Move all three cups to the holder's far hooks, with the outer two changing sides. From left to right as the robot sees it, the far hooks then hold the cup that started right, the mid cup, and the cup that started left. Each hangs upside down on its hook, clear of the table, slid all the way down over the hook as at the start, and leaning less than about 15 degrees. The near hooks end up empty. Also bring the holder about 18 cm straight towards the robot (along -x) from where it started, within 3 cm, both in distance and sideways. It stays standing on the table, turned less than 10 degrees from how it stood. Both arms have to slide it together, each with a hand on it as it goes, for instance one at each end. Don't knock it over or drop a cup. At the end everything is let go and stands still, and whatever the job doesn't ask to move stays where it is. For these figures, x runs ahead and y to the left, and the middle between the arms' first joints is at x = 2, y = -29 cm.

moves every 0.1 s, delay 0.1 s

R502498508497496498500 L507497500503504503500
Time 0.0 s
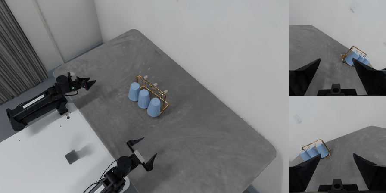C557 R509763349568516571562538432099 L425765457581520555556446437099

R505496515493491495500 L515494501505509506500
R507489528489484490491 L527486501510517511491
R509482537487478486491 L536479501515522513491
R510480542485475484489 L542476501518526514488
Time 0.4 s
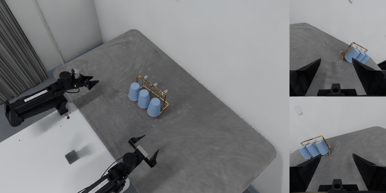C557 R511764354563521575569530434095 L430766458584527548554453431096

R510481543484474483493 L542477501518527515493
R511483543483474483490 L542480501518527516490
R511485542483474484493 L541483500518527517493
R509489542482474485489 L541488499517527518489
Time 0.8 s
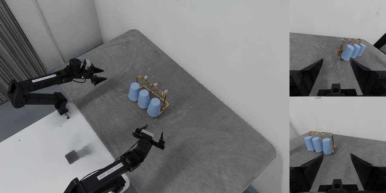C557 R516758369541530586590505456082 L445757458590536526535477409082

R508494542482474486492 L540491498516527518492
R507498542481474486490 L540496497516527519489
R507499541481474486493 L539499497516527519493
R506502541481474487490 L539503496515527519490
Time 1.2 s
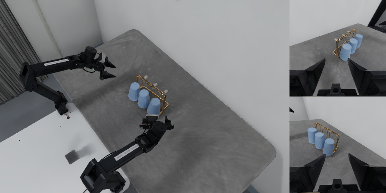C557 R522753385521544587597481487069 L461753459585553506506502400068

R505504541480474487493 L539506497515526519493
R504508541480474488490 L539509496515526520490
R505510539480475488493 L538511496515526520493
R504512535481477489491 L536513496514525520490
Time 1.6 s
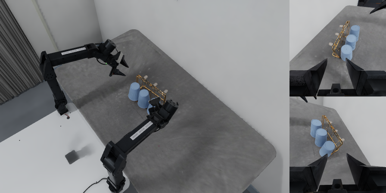C557 R527751404502564577589464528055 L479752459568573492467520408054

R503512531482479490494 L534514496514525520493
R503512527484481492493 L525513496511520517493
R502513524485483493495 L515513495507515514500
R501513518487486495495 L504511497503508510500
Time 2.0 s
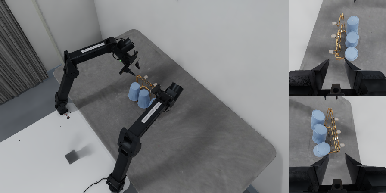C557 R531752418494578563572460556046 L492754459551585489440526424044

R499512514488489496500 L498510497500504506500
R498511505492493499500 L497508497499502504500
R496511498494497502500 L500506498
R497508497497499502500 L500507498
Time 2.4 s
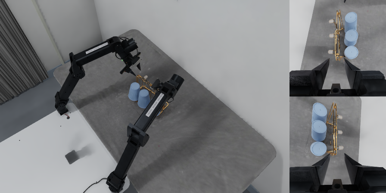C557 R532753423493584554562462568043 L492754459546588489435525428043

R498507499 L500508498
R499507500 L500506498
R499504501 L500503498
R499504500
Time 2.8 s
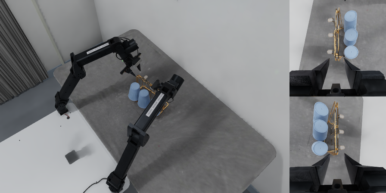C557 R532754423492585553562463569043 L492756459544589488434523428043

R499505500
R499503500
hold
hold
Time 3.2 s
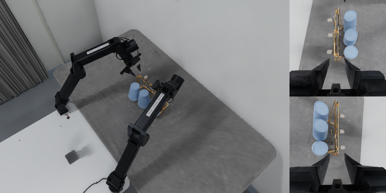C557 R532755423491585552562464569043 L492756459544589488434523428043

hold
hold
R496507506 L504508498
R493514511 L508516496
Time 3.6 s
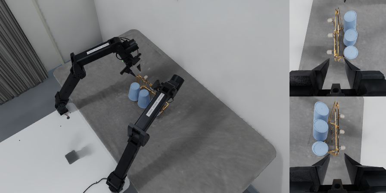C557 R531756423491585552562464570043 L492757458544589488434522428043

R492518515 L511520496
R495516516 L512518498
R500513514501502498500 L511515500
R501512511 L510513500
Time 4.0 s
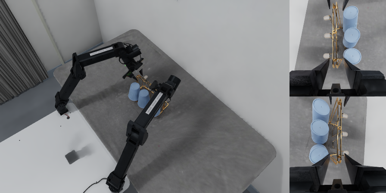C557 R528763428489585551562465570043 L495765456543589486433522429043

R501509507500502499464 L506508501501499499465
R502505503500502499464 L503504502501499500465
R502501501500502499478 L501501503501498500478
R502501499499501499493 L500501502501498500494
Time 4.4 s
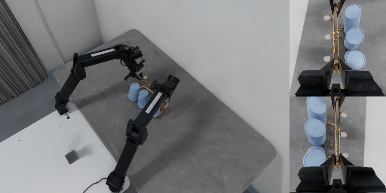C557 R528765430490585552562464569014 L497767456544589487433523429014

R502501499499501499493 L500501502501498500494
R501501499499501499493 L500501502501498500494
R500499498 L498499501
R499498497 L496498500
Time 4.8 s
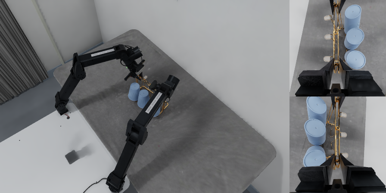C557 R528765430490585552562464569015 L497767456544589487433523429014

R491498491 L490498494
R485499485 L483499488
R476498478 L473499480
R470498474 L467499476
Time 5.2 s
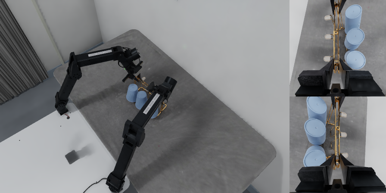C557 R524765427491585552563464569015 L493767452545589488434523429014

R465498470 L462499472
R464499469 L461498471
R463498468 L461498470
R463498468 L461498470
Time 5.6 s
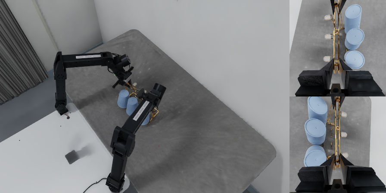C557 R512765416491585552562464570015 L481767442544589487434523428014

R467498471 L465498473
R470498474 L468498476
R479498481 L477498483
R485498486 L483498488
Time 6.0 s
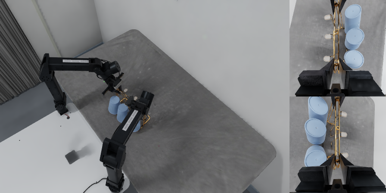C557 R497765404491585551562464570015 L466767430544589488434523428014

R493498494501501500528 L492497496501500499529
R498498498501501500528 L496498500501500500529
R500497500501500500519 L499498501500500499520
R500496501 L499497501
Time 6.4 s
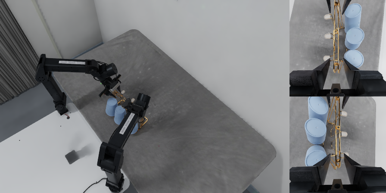C557 R494766402491586551563465569040 L463767428544589488434523428041

R500496501 L500497500
R500496501 L500496500
R500496501 L500497500
R501488495 L495488501
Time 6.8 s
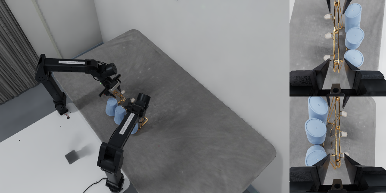C557 R494766402491585551563465569041 L463767428544589489434523428042

R502480489 L490478502
R509474475499505502500 L489473496499492503505
R517474463497511505500 L491476489497484506505
R527483455495520509511 L498489481496475509509
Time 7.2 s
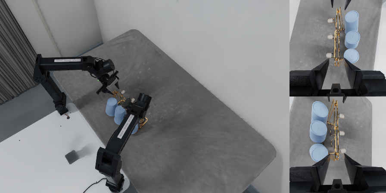C557 R495759398492585553564463568041 L461760428545589489436523427044

R532492452494526512511 L504499478495469511507
R535497451493528513513 L507505476495467512510
R535497452494529513507 L508504478495465511507
R535496452494529513511 L508504478495465511510
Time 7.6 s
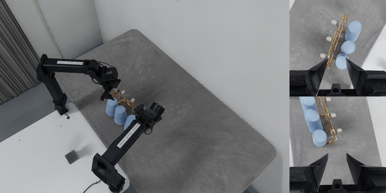C557 R508754380499588548585475547054 L463757418536593497461513409056

R535496452494529513508 L508503477496465511507
R533497454495527513510 L507504478496466511510
R531498456495526513506 L505504479497467510507
R523498467496520511507 L503504485498474508506
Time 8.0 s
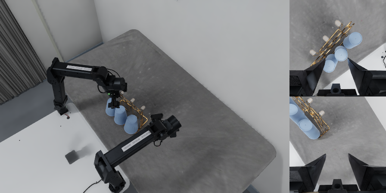C557 R525752359504591541599492507068 L468758407522598503504502400070

R516499476497515508500 L502503489499480507500
R506500488499508505500 L500502497501489504500
R500500496500503503500 L498502501502495502500
R498500500 L499501503
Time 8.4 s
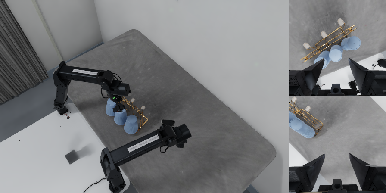C557 R531751351504593537600500490073 L470758403514599504525501403074

R498500500 L499501503
L499501503
L499501503
L499501502
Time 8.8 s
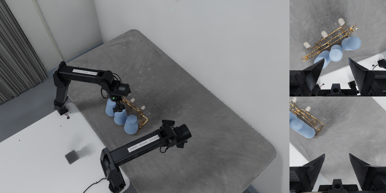C557 R530751351503593537599501490073 L470758403514599505526501404074

L500501502
L500500501
hold
hold
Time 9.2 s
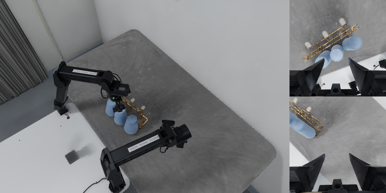C557 R530751351502593537599502490073 L469758403514599507526503404074

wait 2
L500512500
L499524500
L500533500
L502534499499501498500
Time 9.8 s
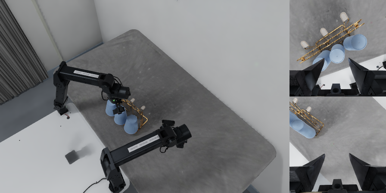C557 R530751351502593537599502490073 L468765403511599507526504404074

L503528500
L504521500
L503508499499500498474
L500502500499500499474
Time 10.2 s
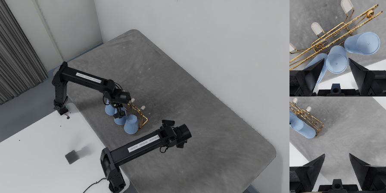C557 R530751351502593537599502490073 L469776403513599507526503403069

L499500500499500500485
L499500500499500500485
L499500500499500500485
L500487501
L501475501
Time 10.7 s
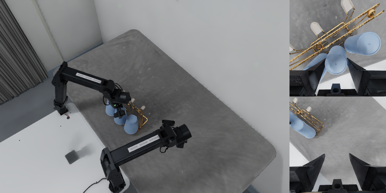C557 R530751351502593537599502490073 L469775403513599506526503403063

L501457502500501498490
L498449502500501498490
L492443502499501494490
L486444501498500491490
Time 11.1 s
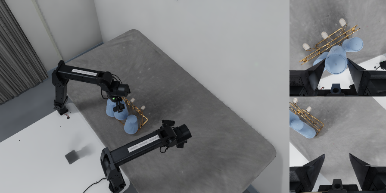C557 R530751351502593537599502490073 L470761404517598505526501403063

L488443503498497488490
L493442506497494485490
L510465521498483488490
L526486533498473491490
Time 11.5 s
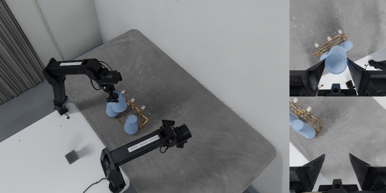C557 R530751351502593537599502490073 L468737406533594503530492405063

L536499539499468493490
L537500538498468493490
L528497530498474493490
L520498523499480495490
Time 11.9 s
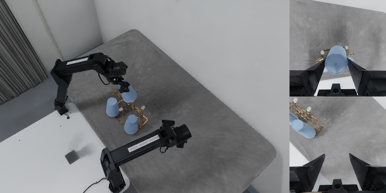C557 R530751351502593537599502490073 L480736420538591515562486423063

L510499511500489497490
L504500505500495499490
hold
hold
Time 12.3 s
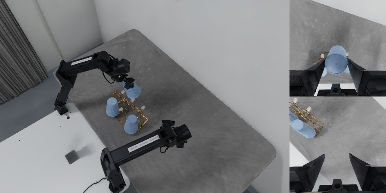C557 R530751351502593537599502490073 L484735424539590519571484431063

hold
hold
L504511501501499503490
L506522500501499506490
L507535499500500509490
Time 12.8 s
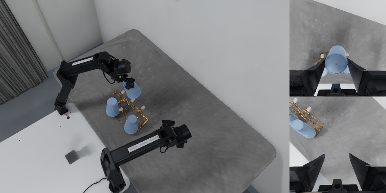C557 R530751351502593537599502490073 L485738424537591519572486432063

L507539498500500510490
L507542497500500511490
L507545495499500512490
L505546495499500512490
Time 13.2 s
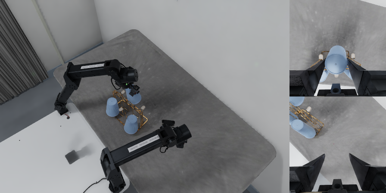C557 R530751351502593537599502490073 L487753424523595521573497432063

L505545495499500511490
L504541495499500509490
L503538495499500508490
L502527496499500505490
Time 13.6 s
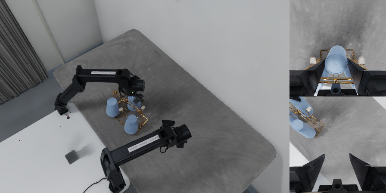C557 R530751351502593537599502490073 L489770422510597520573507432063

L501519497
L500509498499500500514
L500503498499500499512
L500502498499500500509
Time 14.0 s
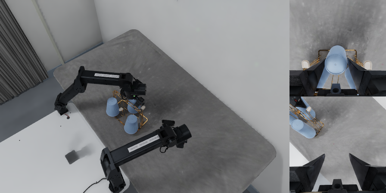C557 R530751351502593537599502490073 L489776422507598520573509432070

L499499498
L498499498
L498499498
L499487498500500498500
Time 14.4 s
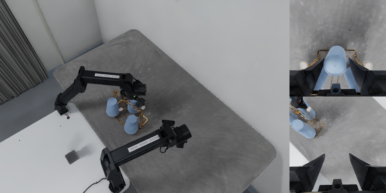C557 R530751351502593537599502490073 L489777422507598520573508432074

L499474499500500495500
L500456496500502490500
L500445493500503487500
L499462468499511492500
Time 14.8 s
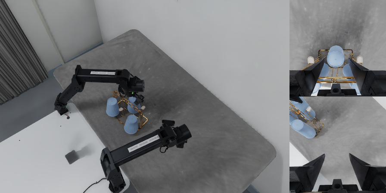C557 R530751351502593537599502490073 L489765421516597519573501432074

L498484447498519497500
L497503433498524502500
L498508433497524503500
L499507449498519503500
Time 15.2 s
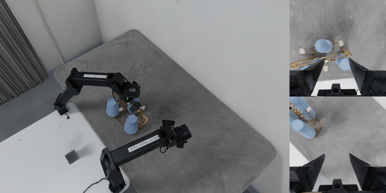C557 R530751351502593537599502490073 L488758401524596511556495417074

L499506463499514502500
L499504483500507501500
L500503494500503501500
L501502500
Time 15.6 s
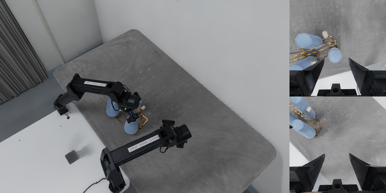C557 R530751351502593537599502490073 L487759388524597505543494410074

L501502501
L501503500
L501503500
L501502500
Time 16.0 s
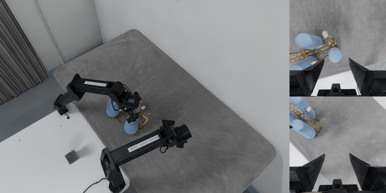C557 R530751351502593537599502490073 L487759388523597505543495410074

hold
hold
hold
hold
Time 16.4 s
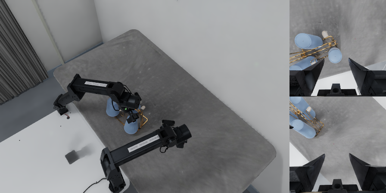C557 R530751351502593537599502490073 L488760388523597505543495410074

L500511501501501502500
L500521501502501505500
L499530501503501508500
L499534501503501509500
L498531501502500507500
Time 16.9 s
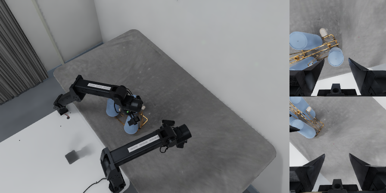C557 R530751351502593537599502490073 L487768388516598508542500409074

L499523501
L501509500500500500473
L501499499499500498473
L500495500499500498484
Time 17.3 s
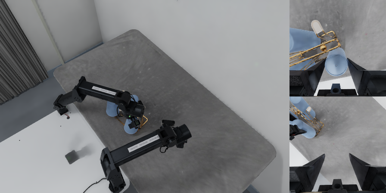C557 R530751351502593537599502490073 L487777389511599509541504409064

L500496500500500499485
L500496500500500499485
L498484501499500497490
L496473503499500496490
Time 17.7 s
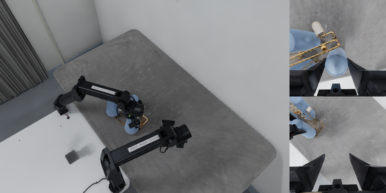C557 R530751351502593537599502490073 L487776389512599509541503409064

L495453504498500491490
L492443505497500489490
L489437504496500486490
L486437503496500485490
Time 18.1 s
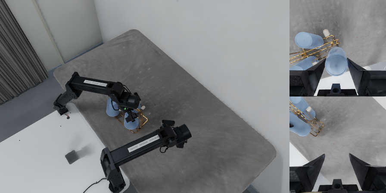C557 R530751351502593537599502490073 L486762389521598505541496409064

L485440506496499485490
L484443511497497485490
L485465537500490492490
L487485559502485498490
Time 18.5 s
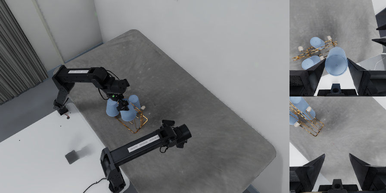C557 R530751351502593537599502490073 L480736393541591500540482410064

L489500572504482502490
L488501572505482503490
L488498566504484502490
L488499566504484502490
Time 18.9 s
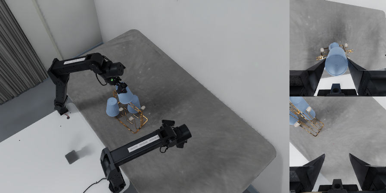C557 R530751351502593537599502490073 L476735416538592511558486420064

L489500553503488502490
L492499539503491502490
L496499518502496501490
L498499507
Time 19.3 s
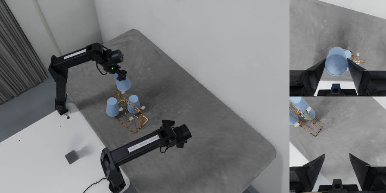C557 R530751351502593537599502490073 L473735438532592521572490431064

hold
hold
hold
hold
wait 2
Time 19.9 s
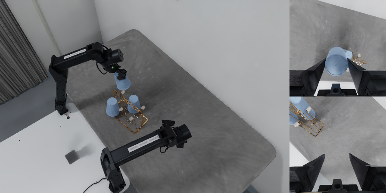C557 R530751351502593537599502490073 L472736439531593521572491431064

hold
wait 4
L503511499500500503490
L505522499499499507490
L506535498499499509490
